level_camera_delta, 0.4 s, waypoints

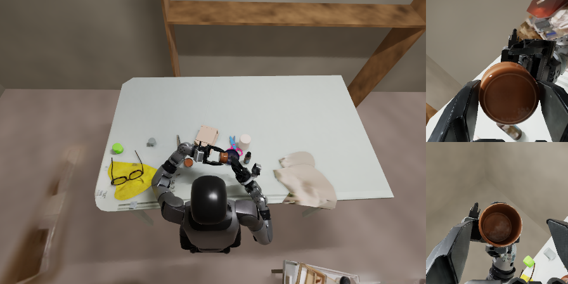R 105 869 420, -60 -52 60, 10 70 71, 69. L 58 849 425, 96 -3 -29, -21 65 -73, 49. Camera 1042, 2 86 51, 100 -2 0

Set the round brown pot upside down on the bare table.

R526504560508500448501 L478557516488483549486
